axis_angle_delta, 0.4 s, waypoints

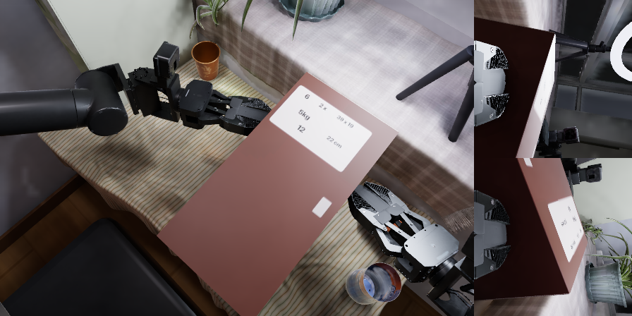R 482 -208 184, 23 93 -28, 94 -29 -17, 0. L 474 12 193, 45 -89 4, -88 -44 15, 0. Camera 189 -185 768, 30 28 -91, 68 -73 0

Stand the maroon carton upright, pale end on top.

right position: -0.6 1.2 1.5; rotation: 0.64 -0.42 0.64 1.9
left position: -0.9 -1.4 1.9; rotation: -0.57 -0.49 -0.66 2.3
